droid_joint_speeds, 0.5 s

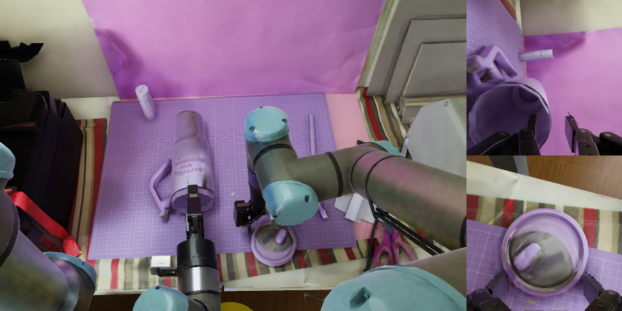R joints 103 -82 129 -125 -91 0, 329 -93 17, -20 -5 -98, -25 97 0, 88. L joints -7 -81 149 -89 -15 -63, 365 71 104, 99 12 -8, 9 -8 99, 35. Camera 8 -32 843, 52 2 -85, 0 -100 -2

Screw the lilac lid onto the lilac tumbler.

[0.00, 0.04, 0.02, -0.06, 0.00, 0.00, 0.20, 0.11, 0.03, 0.03, -0.29, 0.09, 0.22, 1.00]
